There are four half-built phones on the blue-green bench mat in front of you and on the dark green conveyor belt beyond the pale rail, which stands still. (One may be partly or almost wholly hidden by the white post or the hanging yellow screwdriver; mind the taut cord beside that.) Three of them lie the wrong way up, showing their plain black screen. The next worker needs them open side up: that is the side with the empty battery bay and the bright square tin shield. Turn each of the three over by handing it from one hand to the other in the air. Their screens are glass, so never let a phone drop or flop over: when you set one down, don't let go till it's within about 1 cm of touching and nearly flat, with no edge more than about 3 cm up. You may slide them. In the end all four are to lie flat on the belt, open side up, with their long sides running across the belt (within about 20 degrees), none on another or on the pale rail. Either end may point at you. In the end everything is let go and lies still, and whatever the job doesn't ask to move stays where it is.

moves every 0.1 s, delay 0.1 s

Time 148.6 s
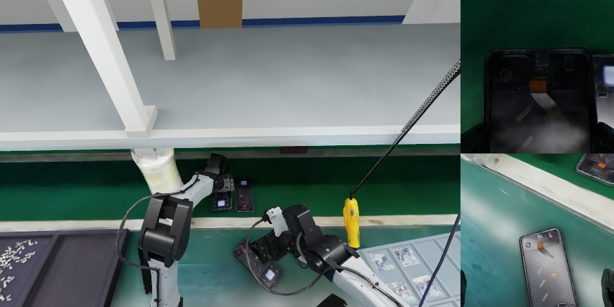C547 R522673315447576537577525559097 L487696383510585551599487502080

R495549489511486477500 L487529509502501510490
R501557488503492483500 L491522504501500506490
R504562487496497487500 L491521499499499504490
R508556485493500490500 L490523494497499505490
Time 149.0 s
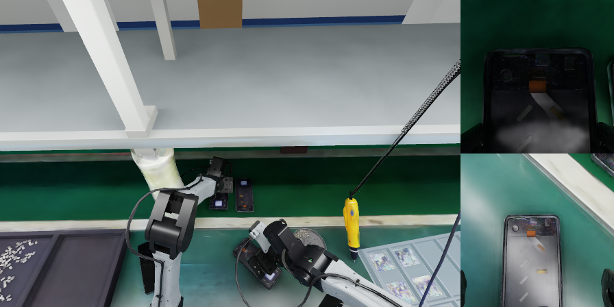C547 R521689311459583539568500573097 L485702387505583555600495498080

R508547483492500492500 L489524491495498505490
R506529486494500496500 L489521491495498505490
R504518489495501498500 L490518491496498505490
R504513490495501498500 L490516492496499504490
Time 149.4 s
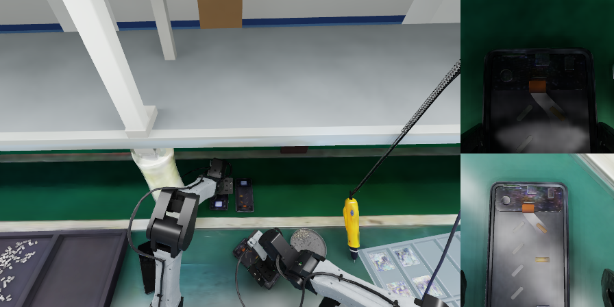C547 R522698310463586536568498574097 L485703387504584555600496498080

R504513489495501498500 L490516492496499504490
R505514487494501498500 L491514493496499504490
R505514487494501498500 L493510495497499503490
R505513488494501498500 L495505497
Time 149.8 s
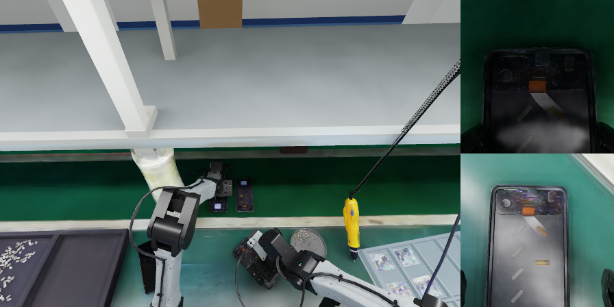C547 R522699309464586536567498574097 L483707386501585552600499499080

R504509492495501498500 L497502498
R503505494497501499500 L499501498
R502503496 L500501498
R502502497 L500501498
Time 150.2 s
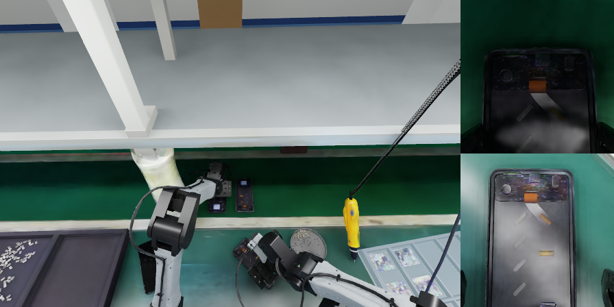C547 R523701307465587534568499573097 L483707386500585552600500500080

hold
hold
hold
hold
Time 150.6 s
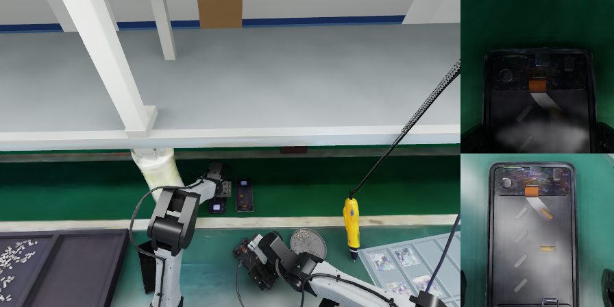C547 R523701307466588533568499573097 L483707385500586552600500500080

hold
R498501502501501501500 L500501499500500500519
R496503502501502502500 L499502499500500500519
R495508502501502503500 L499501498499500500515
R494512503502502503500 L499499499
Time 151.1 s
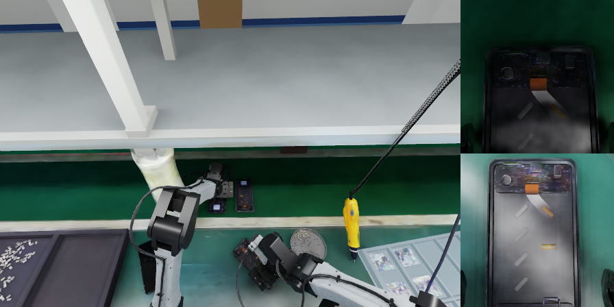C547 R523702306465588533569500573097 L482708385500586551600500500097

R495515503502501502500 L500485500
R495515504 L501472501501500499500
R497513504502501501500 L501460500502499499500
R499513503501501500500 L502449500504498499500
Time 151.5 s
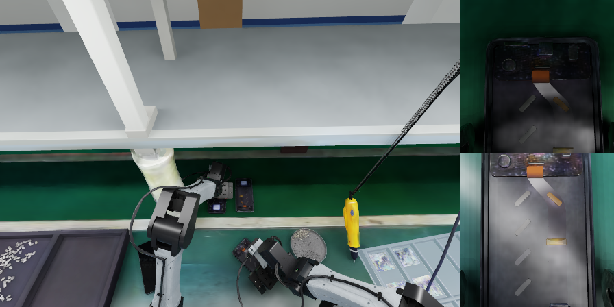C547 R524708305466588532569500572097 L482708383499587549600501500097

R498499504501501501466 L505445487505496500500
R498488503500500501466 L509448472505494501500
R499489501500500500482 L508454454505491502500
R499489503500500500485 L508462439504491503500
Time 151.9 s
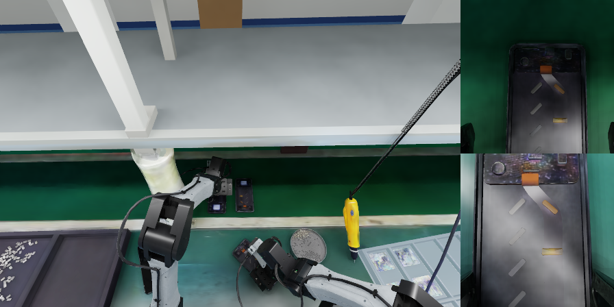C547 R523708305465588533569500572079 L482694376496586551600503503097

R499488503500500499485 L501467431504490504500
R500484502500500499485 L493467429505489504500
R500474502 L484470427505489504500
R499465503 L477474426504490503500
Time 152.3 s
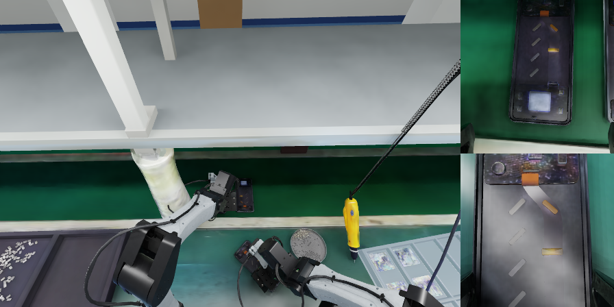C547 R525706304468589531569500572079 L483686353490584553599507508097

R500460519501504501490 L463480428503491502500
R504460533501509500490 L453485430501491502500
R510466552501516499490 L448491435500494501500
R513471562502519499490 L447495439498497500500
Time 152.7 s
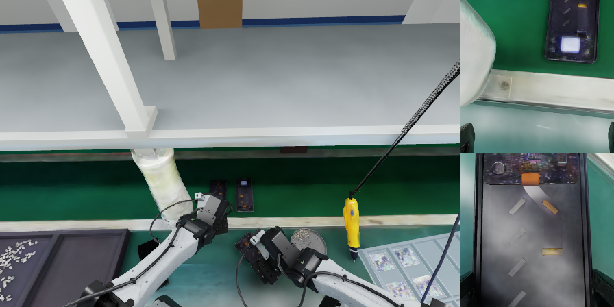C547 R525695310468588534574501567080 L474681333486582555599508513097

R515478574503523500490 L443499448497497499500
R516481582505526502490 L446502455496499499500
R518488587505527502490 L448505465496499499500
R520492590506527502490 L451507472496500499500
